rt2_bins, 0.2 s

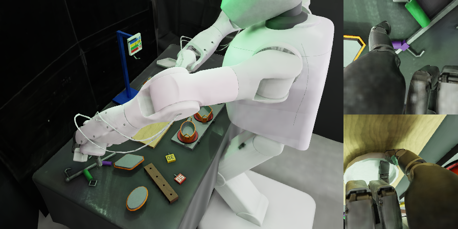R 407 -19 26, 6 6 -100, -44 -89 -8, 1, tips -37 -91 192, -37 -98 191, -24 -79 95, -4 -81 90, 15 -87 80. L 542 457 67, 13 30 -95, 89 -45 -2, 94, tips -59 47 196, -61 158 195, -25 78 98, -4 80 93, 15 85 83. Camera -16 879 870, 32 -66 -68, -90 -43 -2

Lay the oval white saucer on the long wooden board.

0 128 128 127 128 128 128 195 125 134 131 126 121 131 128 128 128 128 128 128 128 128 128 128 128 128 128 128 128 0 128 128 128 128 128 128 128 128 128 128 128 128 128 128 128
